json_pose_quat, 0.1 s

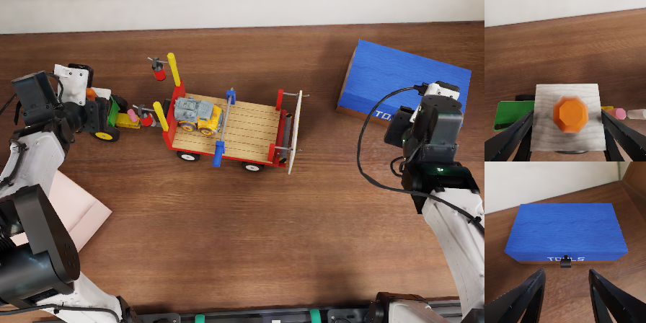R 379 -327 194, 76 -30 -58, -37 -93 -1, 45. L 473 336 120, 70 -13 -70, -17 -99 1, 61. Camera 23 28 898, 36 -2 -93, -4 -100 0
{"right": {"position": [0.379, -0.327, 0.194], "rotation": [0.084, 0.873, -0.170, 0.449], "gripper": 0.045}, "left": {"position": [0.473, 0.336, 0.120], "rotation": [0.036, 0.918, -0.076, 0.387], "gripper": 0.061}}

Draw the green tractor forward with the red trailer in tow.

{"right": {"gripper": 0.046}, "left": {"position": [0.477, 0.355, 0.120], "rotation": [0.032, 0.920, -0.079, 0.383], "gripper": 0.056}}
